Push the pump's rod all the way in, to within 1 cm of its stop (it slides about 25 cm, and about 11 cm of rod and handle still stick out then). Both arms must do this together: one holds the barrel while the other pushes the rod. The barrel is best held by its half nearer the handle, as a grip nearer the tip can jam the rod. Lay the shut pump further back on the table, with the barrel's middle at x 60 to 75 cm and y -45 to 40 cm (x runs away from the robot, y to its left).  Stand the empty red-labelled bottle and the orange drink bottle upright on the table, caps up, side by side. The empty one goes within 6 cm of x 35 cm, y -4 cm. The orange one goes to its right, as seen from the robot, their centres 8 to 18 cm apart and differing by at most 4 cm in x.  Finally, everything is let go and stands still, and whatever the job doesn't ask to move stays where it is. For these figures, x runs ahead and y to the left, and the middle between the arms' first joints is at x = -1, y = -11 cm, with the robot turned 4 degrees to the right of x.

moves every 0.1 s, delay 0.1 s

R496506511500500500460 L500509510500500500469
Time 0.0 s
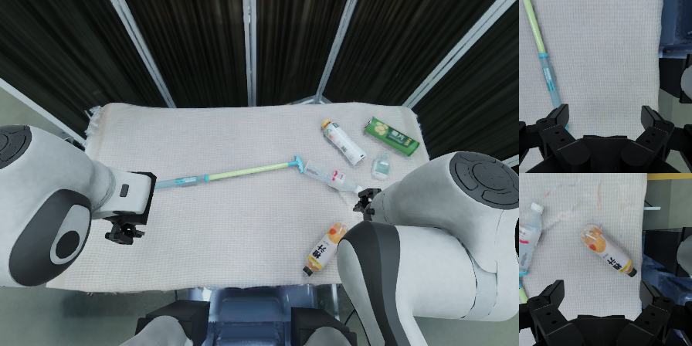C569 R558643268501600497495497400085e550556152 L432641277502600499496500400085e425556159

R493512522500499501460 L499518520500499500469
R487521539500499502461 L499533536500498500472
R485525548500499502470 L498539545500497500482
R483527553500498503480 L499543548500496500492
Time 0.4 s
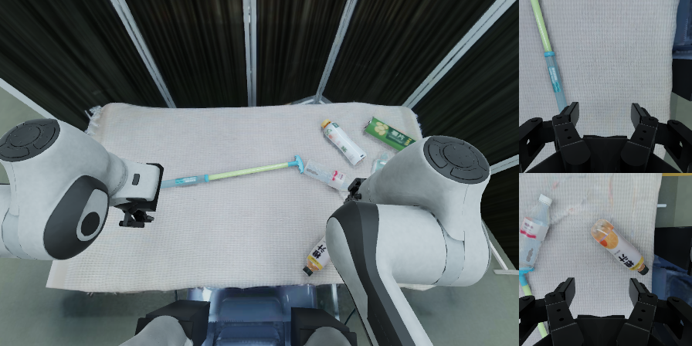C569 R555648276499600497497497400062e551552162 L432648284502600500497500400062e425552168

R482527552500498503490 L499544548500496501500
R484527552500497504500 L499544546500495501500
R483528551500496504500 L499545545500494501500
R483530552500496505500 L498547543500494500500
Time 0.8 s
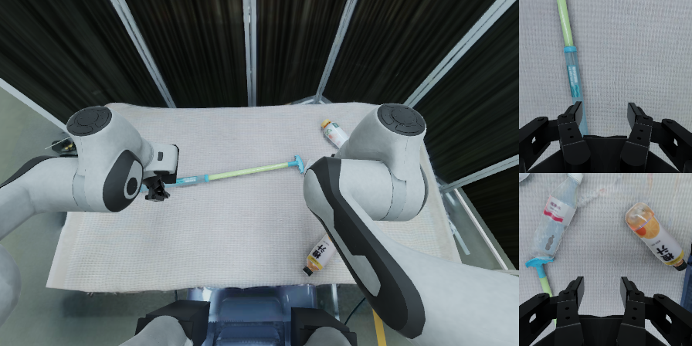C569 R547662300495600497501497400042e552549193 L431669306501600500505500400054e427549202

R484531551500496506500 L499549541500493501500
R484531550500496507500 L499545531500494501500
R484532550500495507500 L500539523500495501500
R484535548500494507500 L500526512
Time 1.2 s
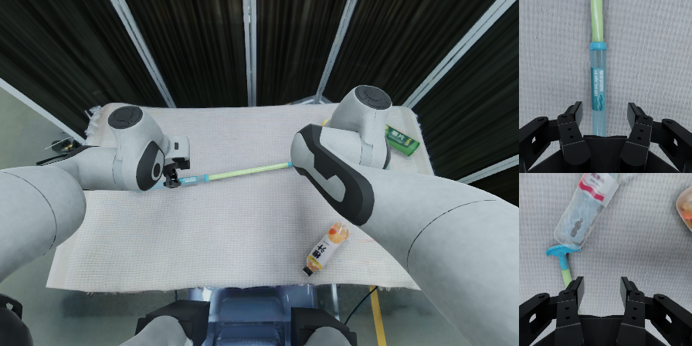C569 R541674319488599497507498400042e551553216 L431688320500600499514499401054e428554226

R485537547500494508500 L500520507
R489535537500495507500 L500509502
R492530528500495506500 L500503501
R494522515500497504500
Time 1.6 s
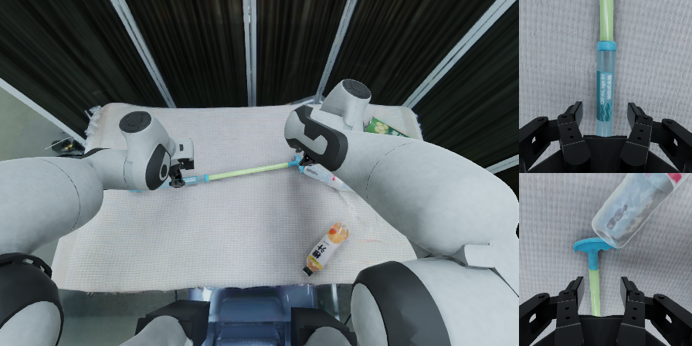C569 R534691338477597495517499401042e551566239 L431696323500600499516499401054e428558234

R497517509
R500509503
R499503501
hold
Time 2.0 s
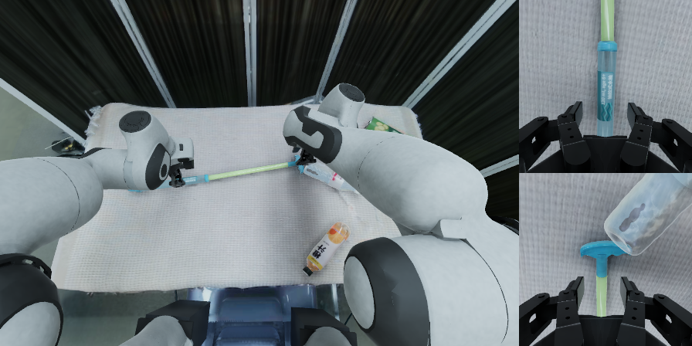C569 R533697341475597494519499402042e551571244 L431696323500600500516500401054e428558234

hold
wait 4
R499508500 L499508500
R498516500 L499515499
R496525500 L499525500
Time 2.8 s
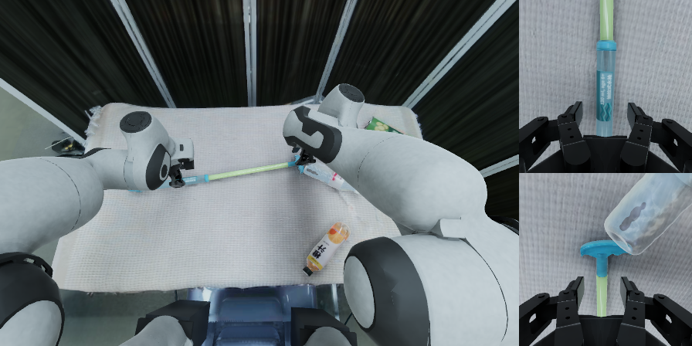C569 R533698341475597494519499402042e551572245 L430698323500600499516499401054e428559235

R495528500 L500527500
R496523501 L500523501
R497518501 L500518502
R498510502500500500460 L500511502501500499460
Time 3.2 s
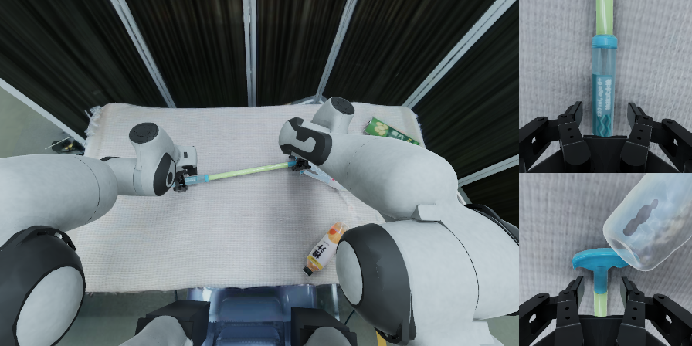C569 R531709340475597494519499402042e551577249 L430708322500600499516499401054e429563241

R498507501500500500460 L500508502501500499460
R499503502500500500462 L500503501500500499460
R499501501500500500471 L501501501500500499460
R500499501500500499481 L501500501500500499469
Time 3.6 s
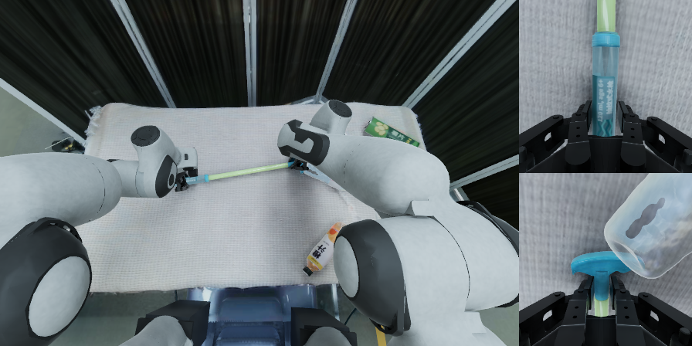C569 R531712340475597494519499402020e551578251 L430710322500600500517500401031e429564243

R500500501500500499483 L501501500500500499472
R500500500500500499483 L501501500500500499472
R500500501500500500483 L502501501500500499472
L502501501
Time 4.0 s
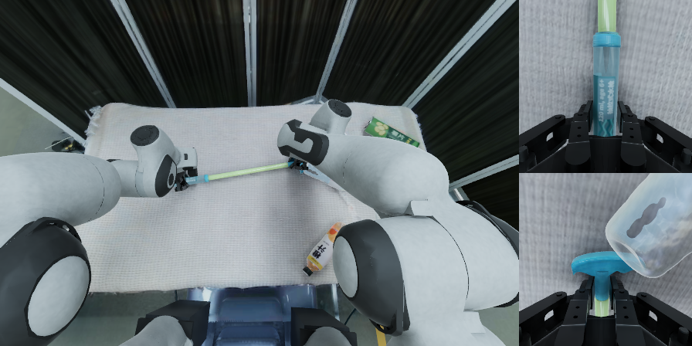C569 R531712340475597494519499402017e551578251 L430710322501600500516499401028e428564243

L501501500
L501501500
hold
R500492496 L501493496
R501484491 L502485492
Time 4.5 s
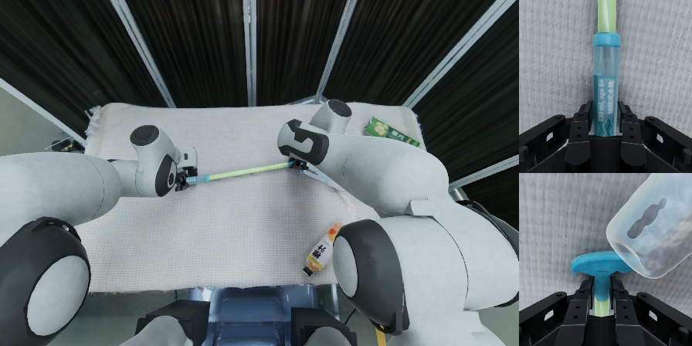C569 R531711340475597494519499402017e551577250 L430710322501600500516499401028e428564242

R503468484500501500490 L510469487
R503459480 L518458485500501501490
R492463481500503500490 L535462498500503501490
R480472484500505500490 L545471511500505501490
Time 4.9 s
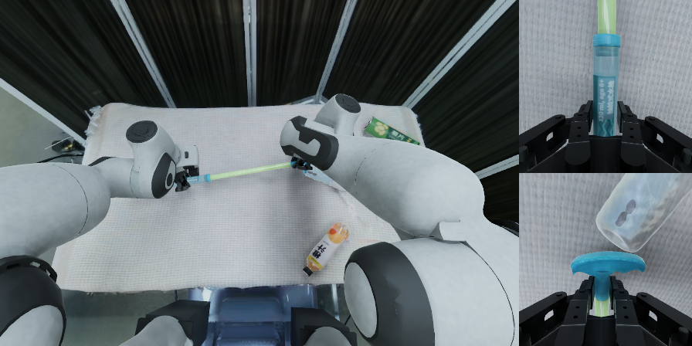C569 R532698335475597495517499402017e551570243 L437698319501600500515500401028e430558234

R470488497500506500490 L549488527499506501490
R468496507500506500490 L547495533499506501490
R473505519500506500490 L543505539500506501490
R475510524501505500490 L541510540500505501490
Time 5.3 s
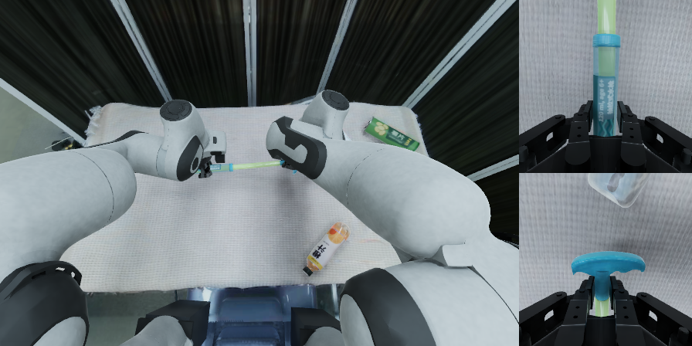C569 R520693334475597496509498400017e547567239 L457693330501600500507500400028e435561237

R481517529501505500490 L537517540500504501490
R486521531500505501490 L534521540500504501490
R498524527500503500490 L523524532
R506524521 L515524524500502501490
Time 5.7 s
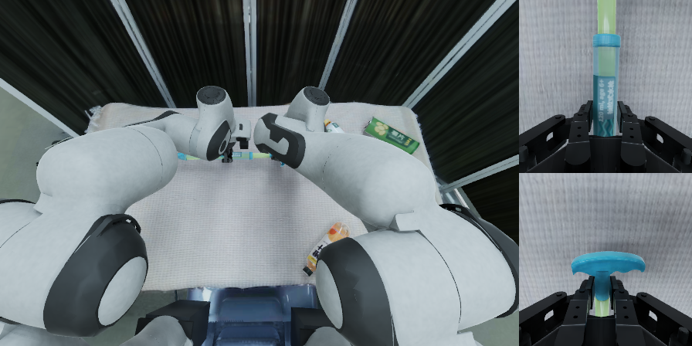C569 R513701345475597498502499400017e544575248 L473701346501600500500500400028e441573251

R504518510 L508518512
R501514506 L504513506
R498508502 L501507502
R497506502 L500505502
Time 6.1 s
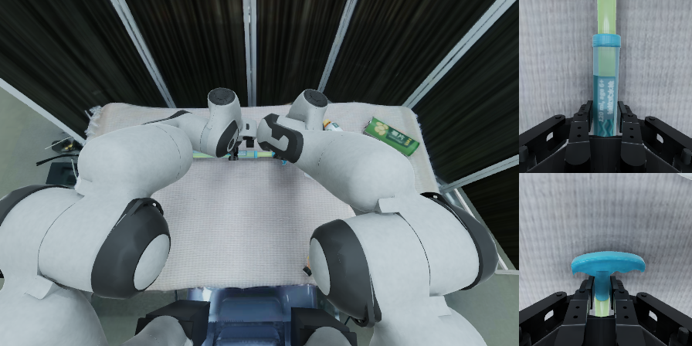C569 R515709349476597498501498400017e544582253 L476708350501600499499499400028e443581257

R497503501 L500502502
R497502501 L500501501
R497501501
R497501501
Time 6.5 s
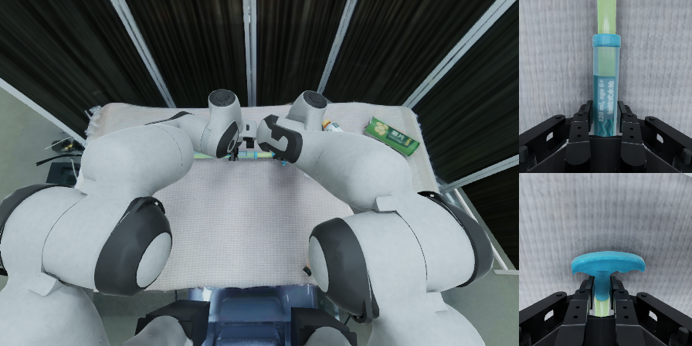C569 R515710350476597498501499400017e544583254 L476710350501600499499499400028e443581258

R497501501
R497500501
R498500501
R498499500
R498499500
R498499500
R498500500500501501525 L501501500500500500526
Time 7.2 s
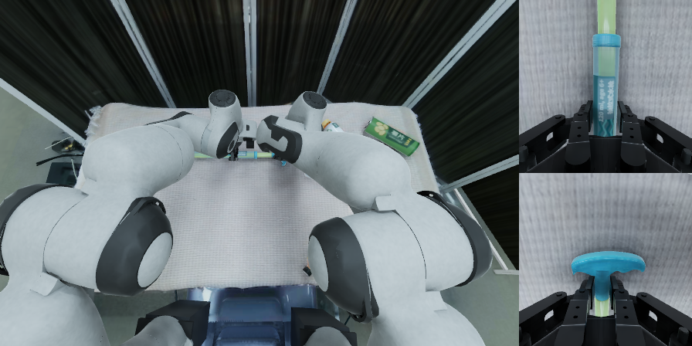C569 R515711350476597499501499400017e544583254 L476710350501600500499500400028e444582258

R498500500500501501525 L501501500500500500526
R499491500500500501540 L501494500500500500540
R503482500500500500540 L498487501500499500540
R505465499500500500540 L496473500499499501540
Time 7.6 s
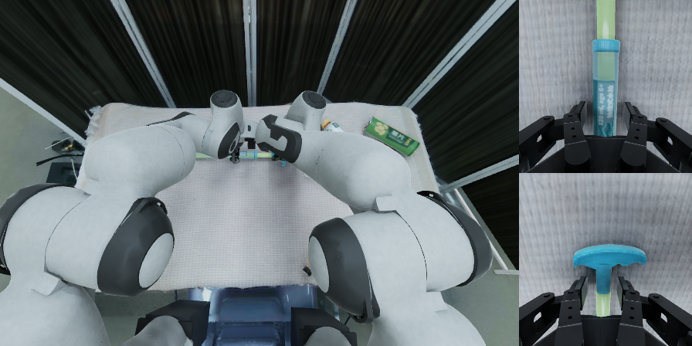C569 R514709350474597499501499400040e544582253 L477709351501600500499500400050e444581257

R505454497500500500540 L497466498499500501531
R509455479499493494532 L498463498499500500522
R514462463498487489523 L497466498500500500512
R516478447498486487514 L496475498
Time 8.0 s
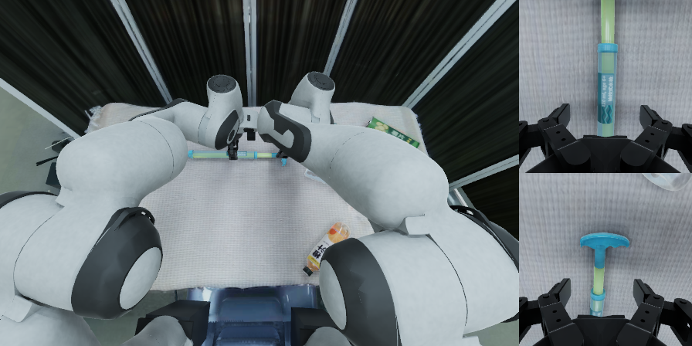C569 R516691346479598497509499400076e545572244 L477696351501600500499500400084e443575253

R518487442498486488505 L497481498
R522495438498487489500 L498491499
R520495441499487490500 L498497499
R519496441500487490500 L497500499
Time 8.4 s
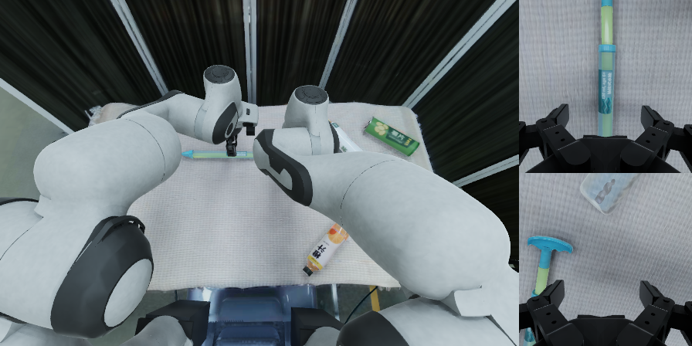C569 R522686325495600492527493404085e544561230 L477689351500600500499500400085e442572250

R519499440500488490500 L497500499
R520500440500488490500 L498499500
R520501440499488490500 L498499500
R519502441499488490500
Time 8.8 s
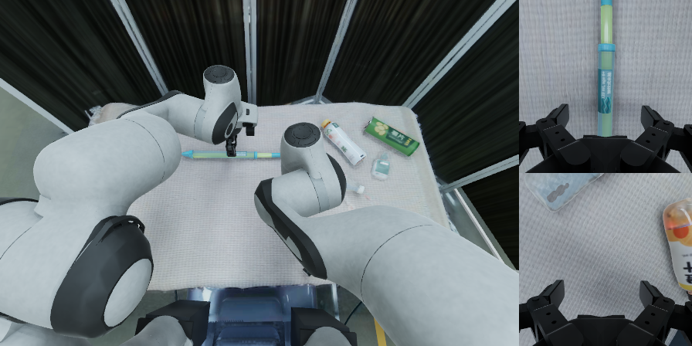C569 R531685297513599491546486413085e546552210 L477689351500600500499500400085e442572250

R518503441500488491500
R518505441500488491500
R519506440500487490500
R516508450500489490500
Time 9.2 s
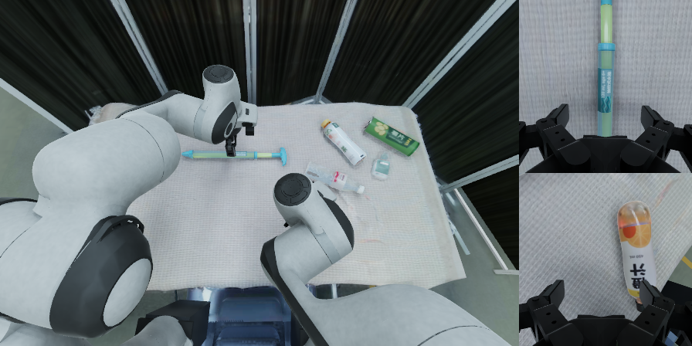C569 R538686272529596494560477424085e549548192 L476689350500600500499500400085e442572250

R513509459500490492500
R508510475499493495500
R506510484500495496500
R503505494500497498500
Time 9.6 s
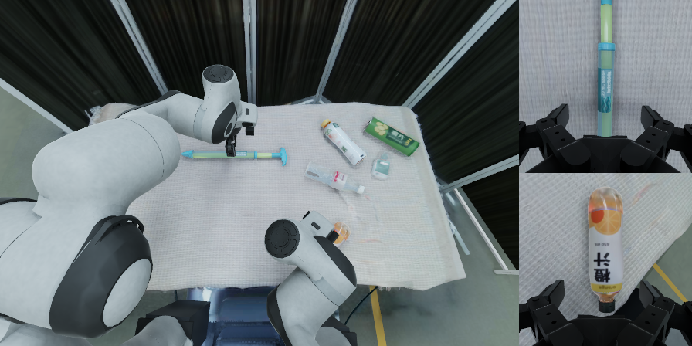C569 R543690258539592498567470433085e551548182 L476689350500600500499500400085e442572250

R502502497
hold
hold
R501501499
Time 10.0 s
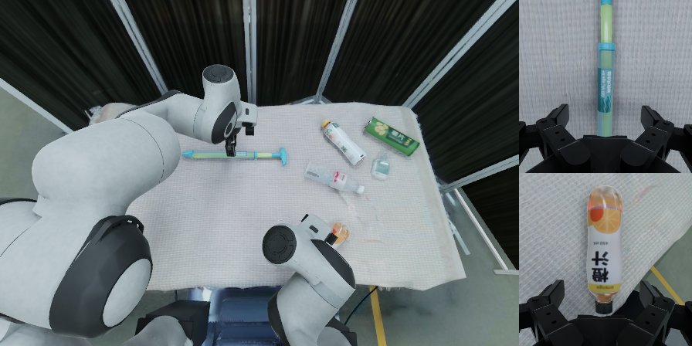C569 R543691257540592498568469434085e550548182 L476689350500600500499500400085e442572250

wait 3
R505507500
R509514501
R514524502501500499500
R515527504
R515528504
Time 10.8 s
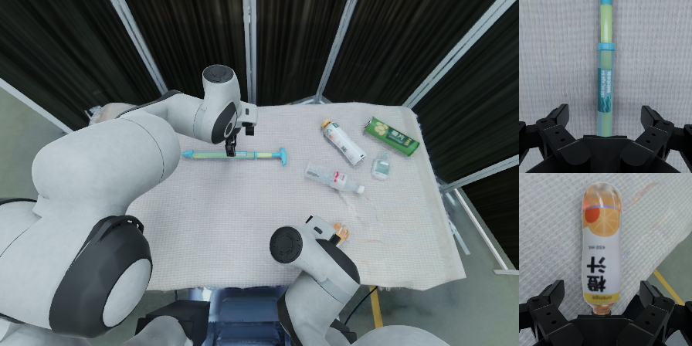C569 R547697257541591498568469433085e549548190 L476689350500600500499500400085e442572250

R515525505
R512520505
R510517504
R506511504500500499460
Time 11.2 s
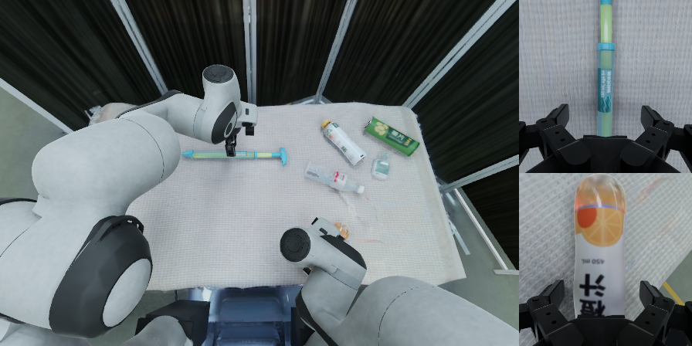C569 R553707258541591498568469433085e549550204 L476689350500600500499500400085e442572250

R504507503500500499460
R501503502501499500460
R501501501501500500460
R500500500500500500460
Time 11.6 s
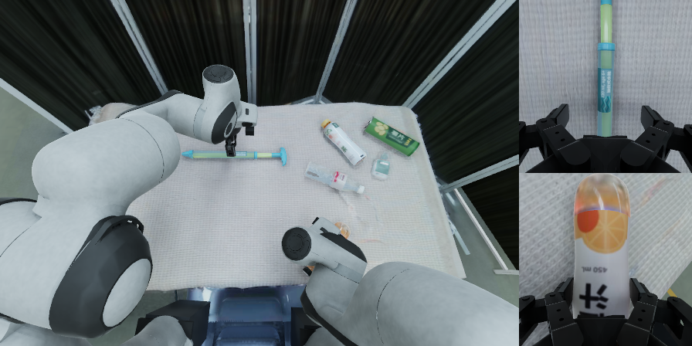C569 R554709258541591499568469434060e549551209 L476689350500600500499500400085e442572250

R501500500500500500460
R501500500500500500460
R500489500500500499460
R500478500
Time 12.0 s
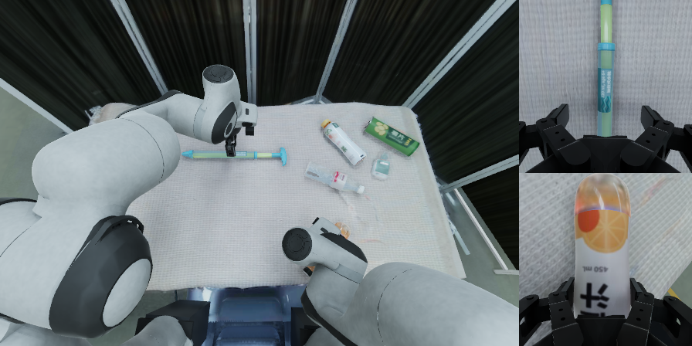C569 R554709258541591499568469434057e550550206 L476689350500600500499500400085e442572250

R497457502497499503490
R494445502494499506490
R487446504486500514490
R480454506480501519490
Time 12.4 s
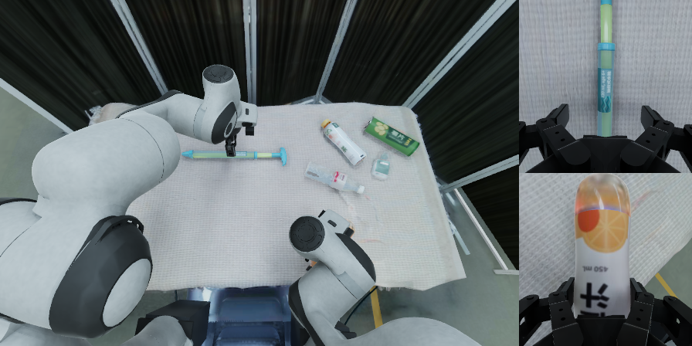C569 R553692259535594493570469436057e550548188 L476689350500600500499500400085e442572250

R473469513478501522490
R471475516479501521490
R465483515479501521490
R464485516479500521490
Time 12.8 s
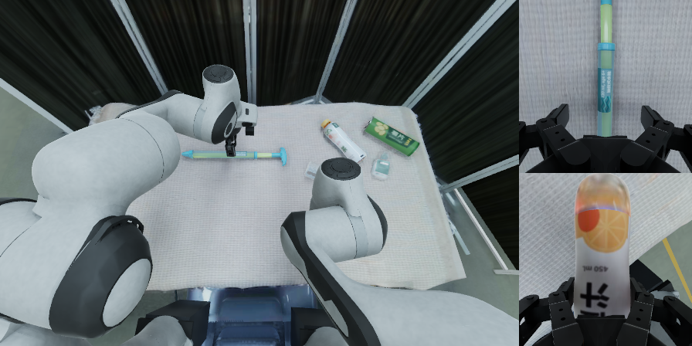C569 R542680263505593463578474444057e553548192 L476689350500600500499500400085e442572250

R462487520480500521490
R460489520479501521490
R457492521479501521490
R457494522479500521490
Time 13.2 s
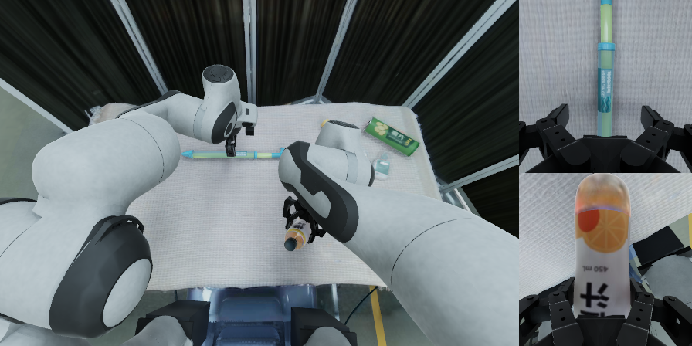C569 R526676269478575437585483450057e548554216 L476689350500600500499500400085e442572250

R457498522479500521490
R456500522479501521490
R464506519482501518490
R473509515485500515490
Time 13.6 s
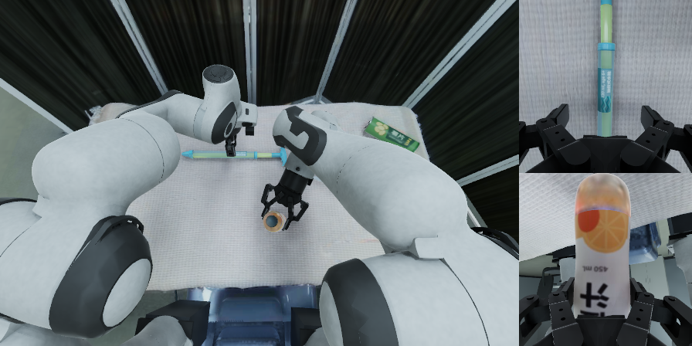C569 R508677277459543420588495452057e543569241 L476689350500600500499500400085e442572250

R485509509491499509490
R491509506495500505490
R496502502
R497496500
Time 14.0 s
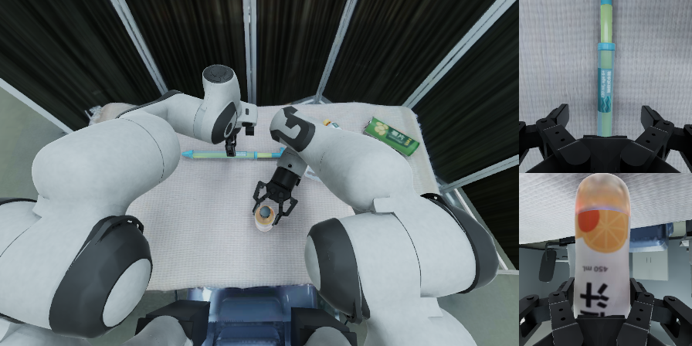C569 R503683281455529416588499452057e543582253 L476689350500600500499500400085e442572250

R498494500
R498494499
R499497499
hold
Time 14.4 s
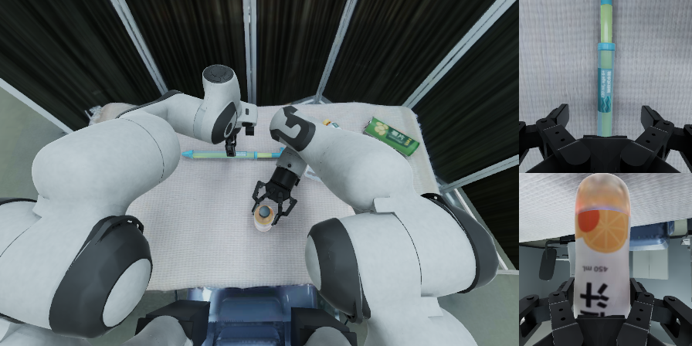C569 R502683281454528416588500452057e543582253 L476689350500600500499500400085e442572250

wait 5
R500502500
R500505500
R500506500
R500506501
R500503501
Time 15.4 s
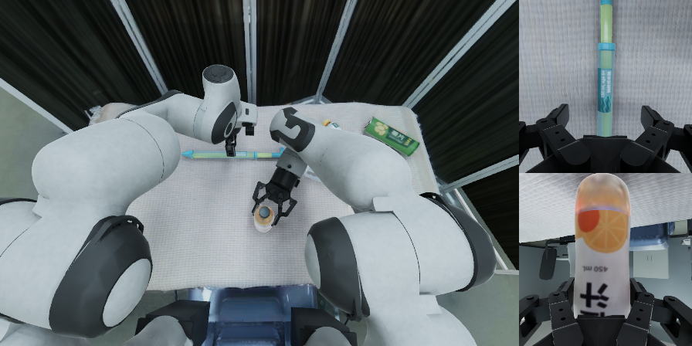C569 R502684280454527415588499452057e543583253 L476689350500600500499500400085e442572250

R500502501
R500502502500500500528
R500501502500500500528
R505498510500500500528
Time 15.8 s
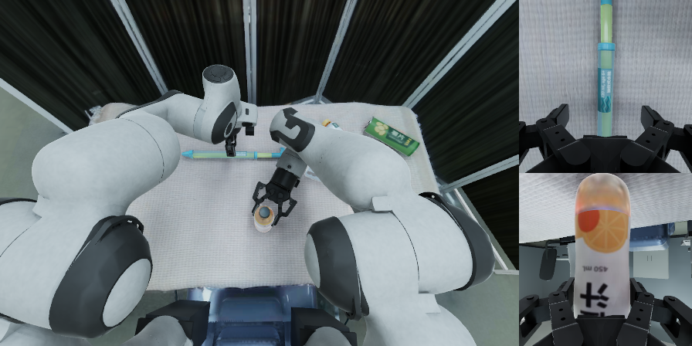C569 R502684281454527415588499452057e543583254 L476689350500600500499500400085e442572250

R509496517501499500521
R517489530501499500512
R522482537
R524466539
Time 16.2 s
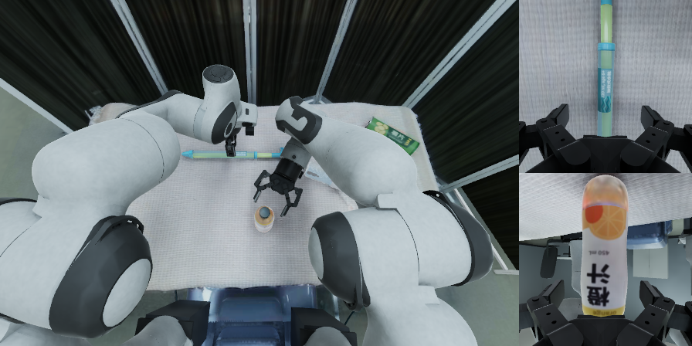C569 R507679289454527416588500452085e546586255 L476689350500600500499500400085e442572250

R524456535
R528453524
R535456517
R545462505 L513499496
